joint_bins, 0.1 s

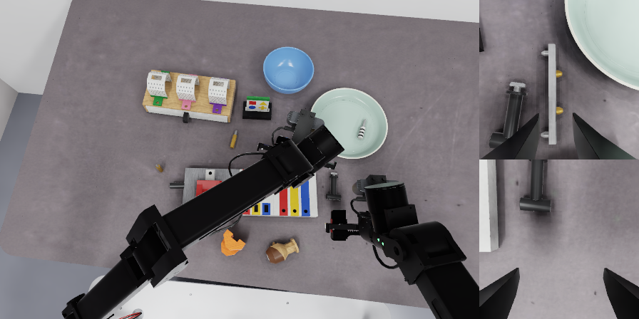R joints 16 73 49 -49 4 11, 249 -244 70, 26 1 -96, 7 -100 1, 72. L joints -51 141 125 -48 -18 -34, 410 -108 52, 51 -13 -85, -21 -98 2, 27. Camera 144 5 763, 31 3 -95, 9 -100 0

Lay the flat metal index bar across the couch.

128 128 128 128 128 128 197 128 128 128 128 128 128 72
